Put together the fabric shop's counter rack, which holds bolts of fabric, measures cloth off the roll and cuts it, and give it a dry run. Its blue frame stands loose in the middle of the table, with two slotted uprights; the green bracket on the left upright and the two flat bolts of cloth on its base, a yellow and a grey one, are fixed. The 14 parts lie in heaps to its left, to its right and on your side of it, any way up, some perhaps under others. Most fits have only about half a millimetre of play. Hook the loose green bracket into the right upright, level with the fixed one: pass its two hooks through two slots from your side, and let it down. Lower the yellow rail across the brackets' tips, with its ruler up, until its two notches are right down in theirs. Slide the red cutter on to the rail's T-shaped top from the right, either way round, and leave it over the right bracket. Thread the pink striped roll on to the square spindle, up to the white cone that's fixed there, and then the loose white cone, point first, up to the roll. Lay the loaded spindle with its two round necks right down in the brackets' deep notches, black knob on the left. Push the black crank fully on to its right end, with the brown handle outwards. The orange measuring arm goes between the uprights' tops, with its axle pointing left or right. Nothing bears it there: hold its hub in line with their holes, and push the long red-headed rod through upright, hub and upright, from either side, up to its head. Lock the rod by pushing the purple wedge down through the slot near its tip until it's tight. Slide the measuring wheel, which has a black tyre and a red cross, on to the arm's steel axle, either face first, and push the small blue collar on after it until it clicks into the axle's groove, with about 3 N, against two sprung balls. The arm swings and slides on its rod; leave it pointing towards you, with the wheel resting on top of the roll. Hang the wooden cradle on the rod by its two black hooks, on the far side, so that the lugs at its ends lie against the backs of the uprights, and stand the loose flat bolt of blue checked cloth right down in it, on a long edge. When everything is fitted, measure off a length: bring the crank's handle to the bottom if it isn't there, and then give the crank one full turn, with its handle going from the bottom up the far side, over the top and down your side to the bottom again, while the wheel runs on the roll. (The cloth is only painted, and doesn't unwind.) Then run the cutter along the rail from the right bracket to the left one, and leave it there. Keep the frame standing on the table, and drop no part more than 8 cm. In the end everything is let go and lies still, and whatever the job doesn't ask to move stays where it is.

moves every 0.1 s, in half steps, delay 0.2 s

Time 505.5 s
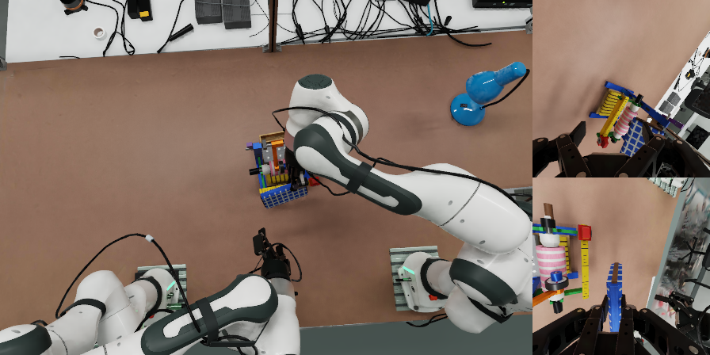C583 R520718271494585448523451416022e616647231 L504727236493575566443442559088e397633177

R509464673552508508490 L356454577477418453500
R510472670551506507490 L369456575477416453500
R509486651545504506490 L389462576478416450500
R508494632540502502490 L408466575478416450500
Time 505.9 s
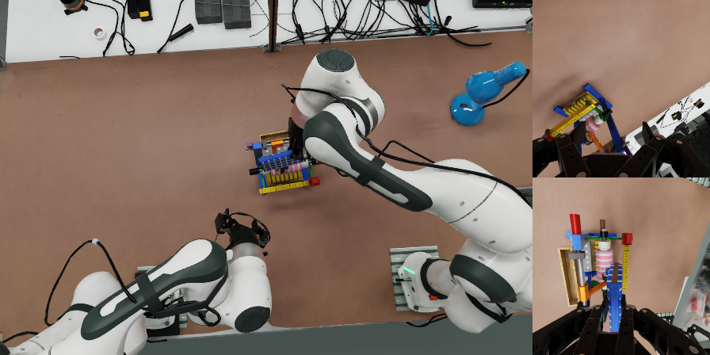C583 R520710295486595472519475405022e617647231 L481719252485582555414461534088e383634171

R505518596529500500490 L433468575478416450500
R504536570521498498490 L453468576479416449500
R504546545515498497490 L475472577481416450500
R509550530511496495490 L495480581479414451500
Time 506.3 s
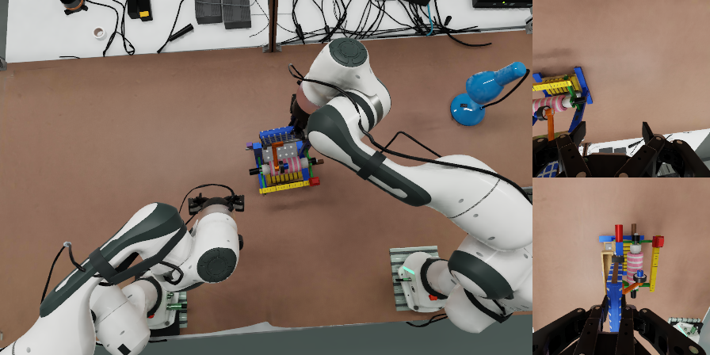C583 R521708313481598490515493401022e617647233 L464714267484590541401485495088e379635169

R513538523509496496490 L518488587478414450500
R517524515508496494490 L536494592478414450500
R517514510507494495490 L555498598478416450500
R517508510507496495490 L567500602479416449500
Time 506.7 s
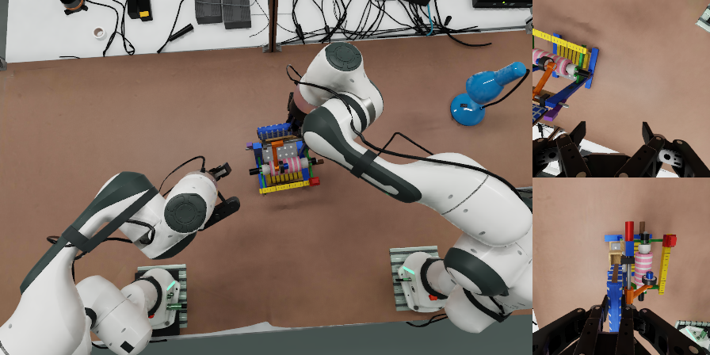C583 R519714317480598494514497401022e616649234 L458709281492596528415509448088e383633173

R517508510507496495490 L577502598482420452500
R517508510507496495490 L580502593483426454500
R515506507507496495490 L576500576486438459500
R511500505 L572496562488450465500
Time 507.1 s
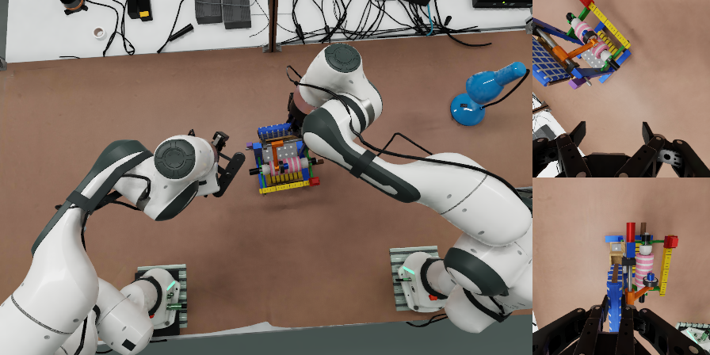C583 R520715318481598495515497401022e616649234 L464710295504598520447519417088e392632184

R506496501 L560494546491462472500
R503492498 L553490534493472476500
R502492496 L539488522495482482500
R502494496 L528486512497490485500
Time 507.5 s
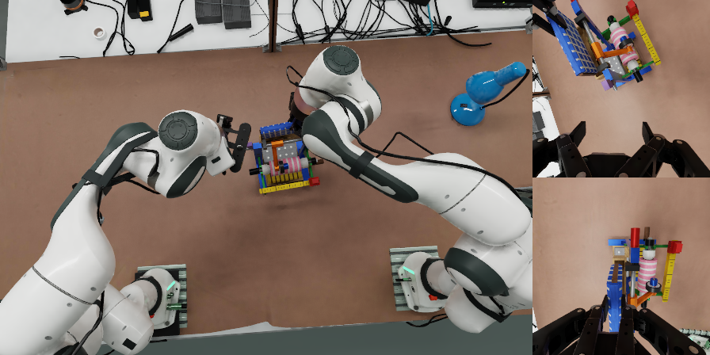C583 R521716319483599497516499401022e616649234 L472712304512598518473521406088e398633193

L521486505497494488500
L517486503497496488500
L517486503497498488500
R499504503 L516486501498498489500
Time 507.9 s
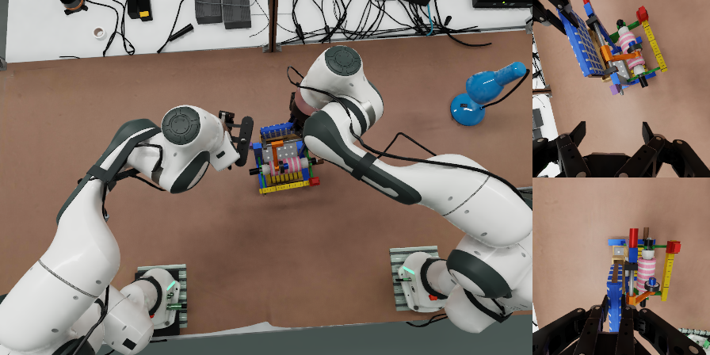C583 R521715318483598497517500401022e616648233 L475713306514597518478521405088e399633195

L512488504499500491500
L508492502
L506498501
L500500500
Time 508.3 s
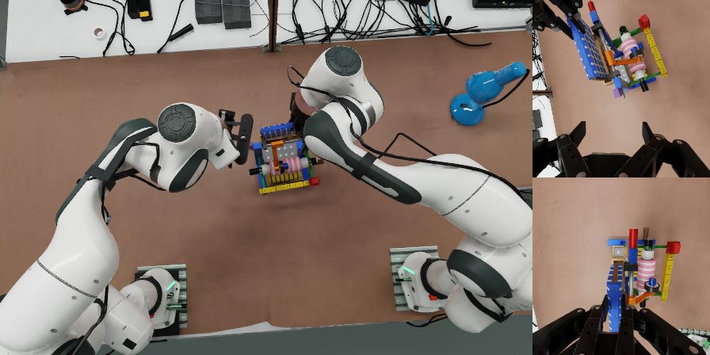C583 R522716318483598497517500401022e617648233 L476711306518597517481520404088e399633195

hold
hold
hold
hold
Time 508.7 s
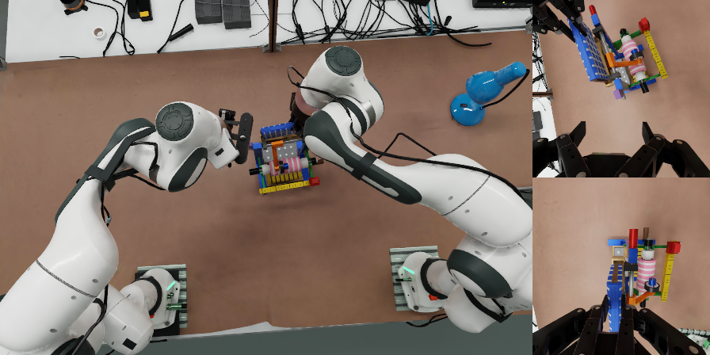C583 R522716318483598497517500401022e617648233 L477711306519597517480520404088e399633195

hold
R498504501497500499490
R496510501
R497514499
R497516499
R496516498
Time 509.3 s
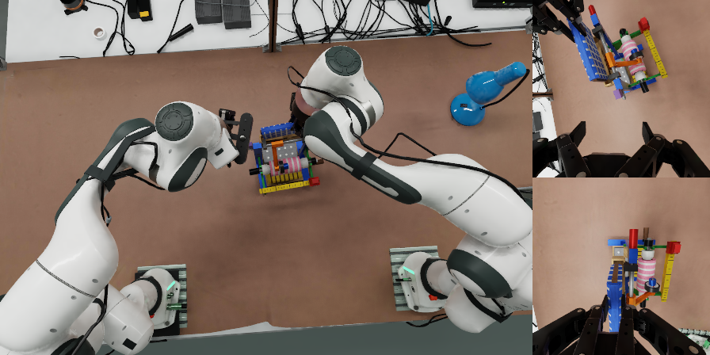C583 R522716319483598497517499401022e617648233 L477711306519597517480521404088e399633195

R496514498
R496512498
R498510497
R498510497
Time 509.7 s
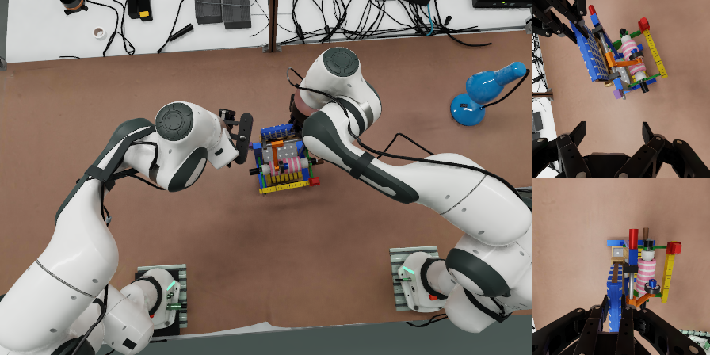C583 R522718318484599496517499401022e616648233 L477711306519597517480521404088e399633195

R498510497
R499510498
R499510498
R499510498
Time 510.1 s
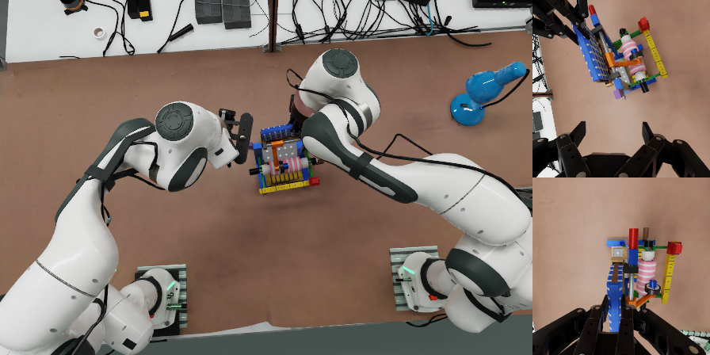C583 R521719318484599496517499401022e616648233 L477711306519597517480520404088e399633195

R499512498
R496512498
R494512499
R494512499
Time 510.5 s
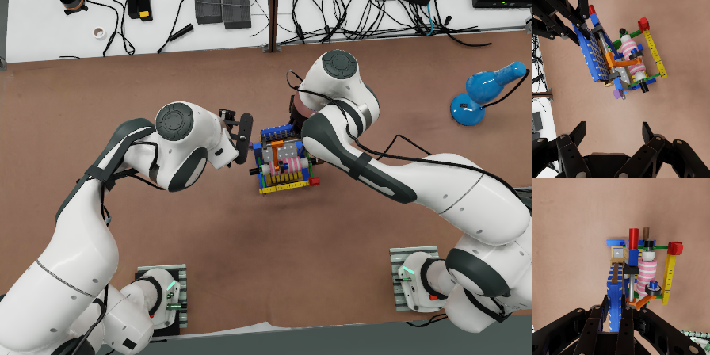C583 R521720318484599496516499401022e616648233 L476711306519597517480520404088e399633195

R493512500
R493512500499498503490
R493512500
R493510500498498504490
R494508502
R496508501497500507490
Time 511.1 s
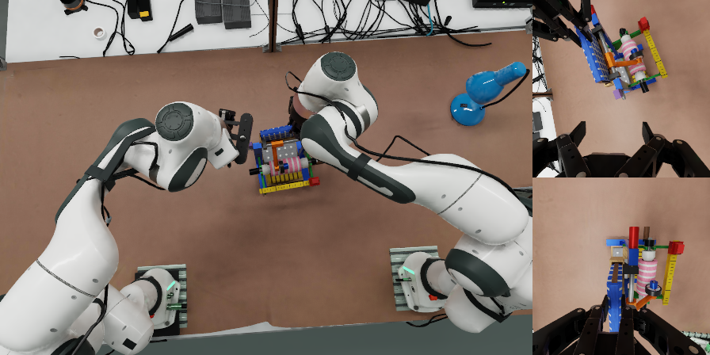C583 R521721318483599496517499401022e616648233 L477711306519597517480520404088e399633195

R494508499496500508490
R496510501497500509490
R496508501495500511490
R497506499496500512490
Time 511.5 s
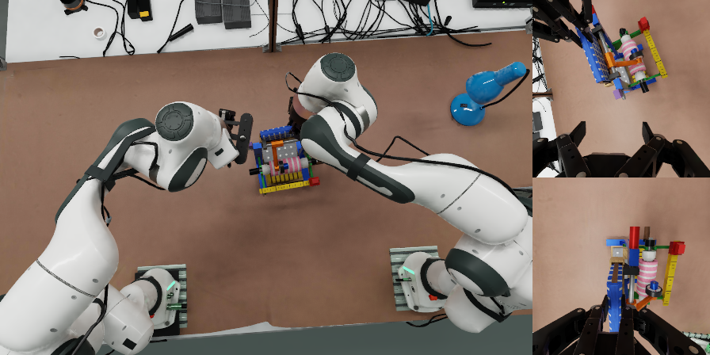C583 R521722318483599496517499401022e616648234 L477711306519597517480520404088e399633195

R497504499496500512490
R497502499497500514490
R499502498497500514490
R500504500497500514490
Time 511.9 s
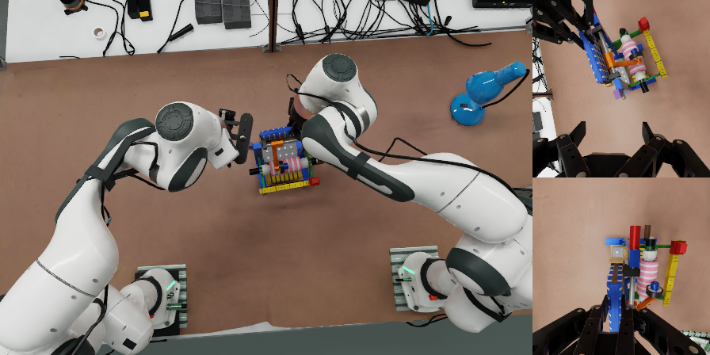C583 R521724318482598495517498401022e617648234 L477711306519597517480520404088e399633195

R500506500497500514490
R500504500497500514490
R497500499498500511490
R497496499497500509490
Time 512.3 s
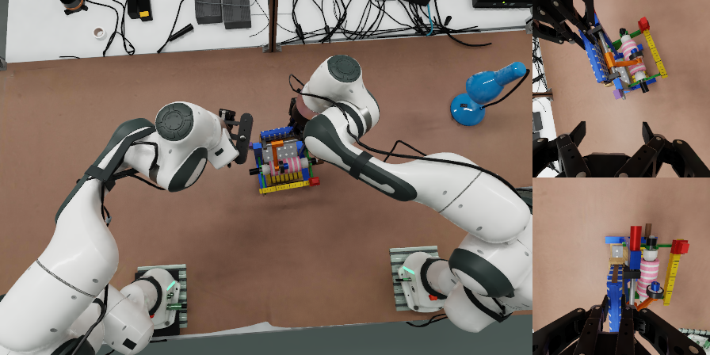C583 R521725318479598495517498401022e618647233 L477711306519597517480520404088e399633195

R497494499498500508490
R497494499498500508490
R497494499498500508490
R499494498
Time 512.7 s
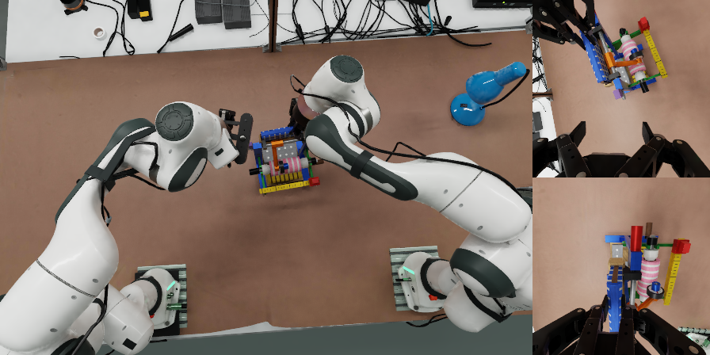C583 R521725318477597494517498402022e618647233 L477711306519597517480520404088e399633195

R499496498
R499496498
R499498498
hold
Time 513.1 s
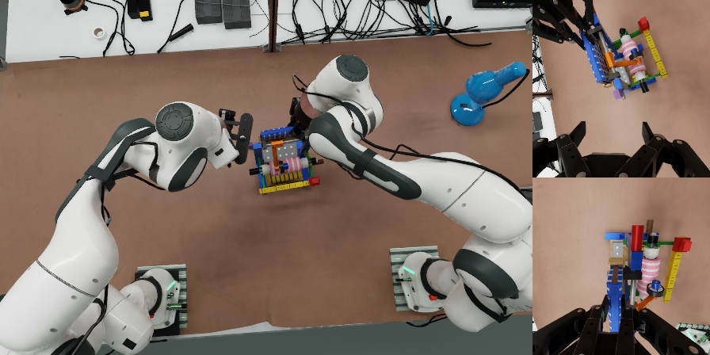C583 R521725318474596494517498402022e619646233 L477711306519597517480520404088e399633195

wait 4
R501502497503500501490
R501506497505500504490
R501510497506500505490
R503512498507500507490
R503514498507500507490
R503514498506500505490
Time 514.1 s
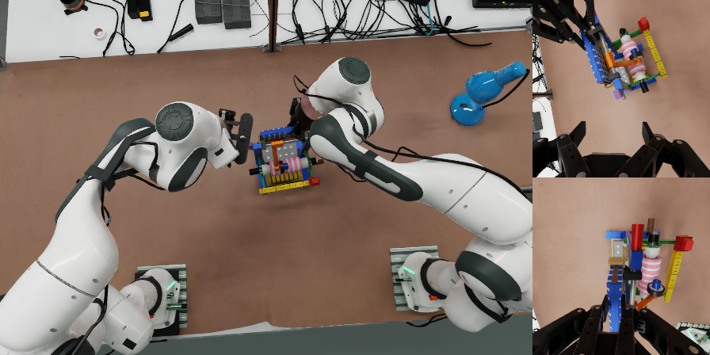C583 R521725318472596495517500401022e620646232 L477711306519597517480520404088e399633195

R502512499505500504490
R502508499
R502506499
R500506500
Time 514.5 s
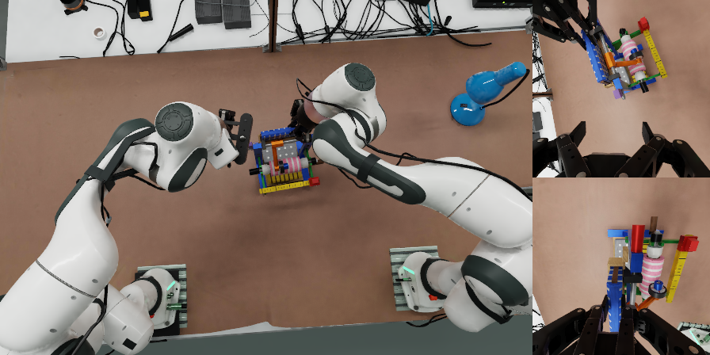C583 R521726318469595498517503402022e621644230 L476711306519597517480520404088e399633195

R500506500
R500506500
R500504500
hold
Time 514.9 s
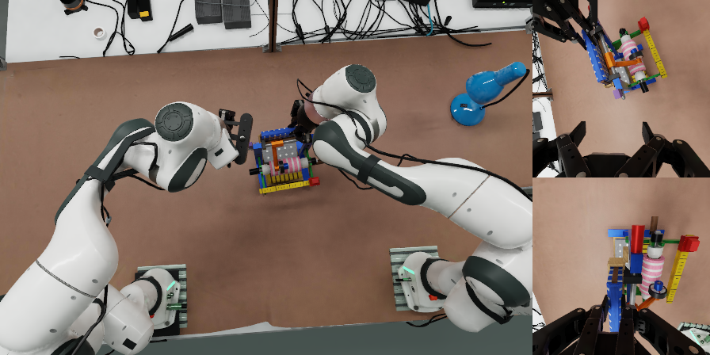C583 R521727318469595498517504402022e622644230 L476711306519597517480520404088e399633195

hold
hold
R500500500502500499514
R500500500502500499513
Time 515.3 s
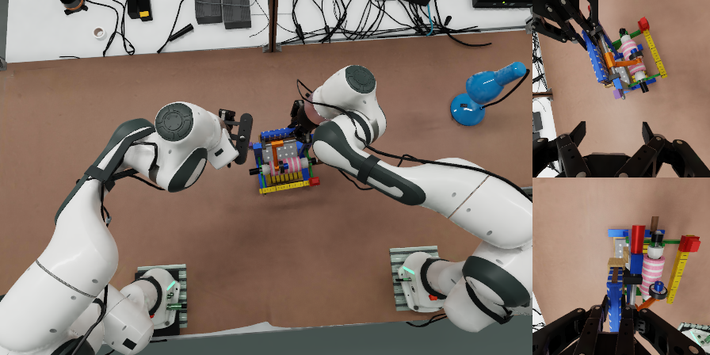C583 R521727318469595498517504402022e622644230 L476711306519597517480520404088e399633195

R500500500501500497513
R502502499499500498507
R502504496
R502504496
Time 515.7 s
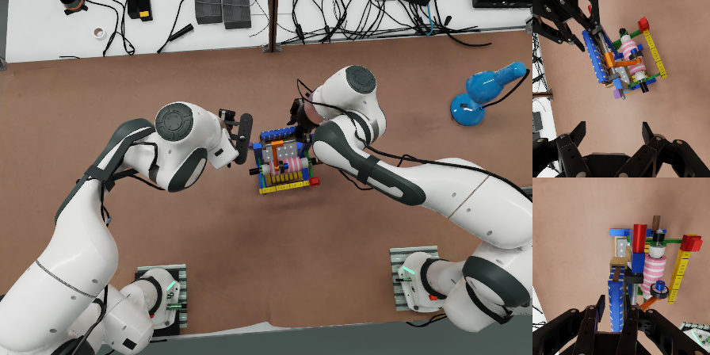C583 R521727318468595499517505402035e622644230 L476711306519597517480520404088e399633195

R502504496
R503504498
R503504498
R503502498
hold
R506484501
R509468503
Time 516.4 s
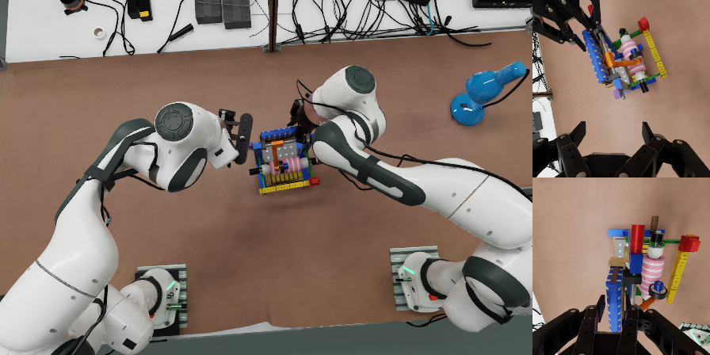C583 R521727318469595498517504402035e622644230 L476711306519597517480520404088e399633195

R520440501
R529414497
R546434454491500501500
R561462412484502501500
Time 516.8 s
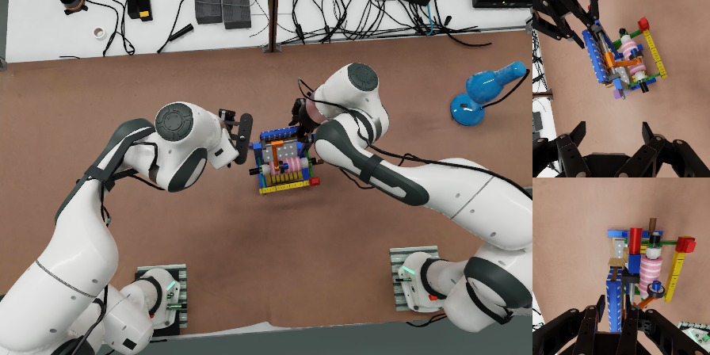C583 R522725318469595498517503402035e622643229 L476711306519597517480520404088e399633195

R574506374475502503500
R581538350468506507500
R588560342464506510500
R594570343461506514500
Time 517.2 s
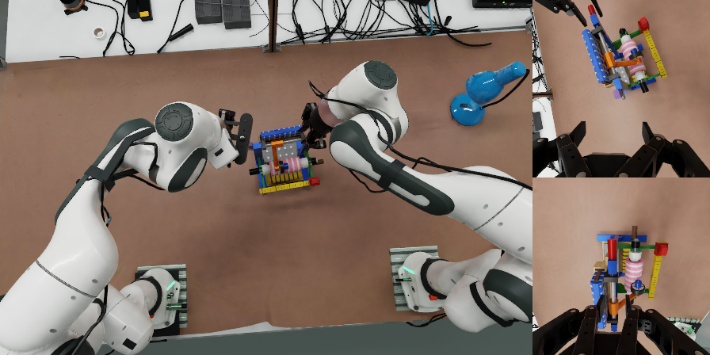C583 R529717310470595492518498402035e628639224 L476711306519597517480520404088e399633195

R602588372458506519500
R607600402455510526500
R601612470454512532500
R591618527457516537500
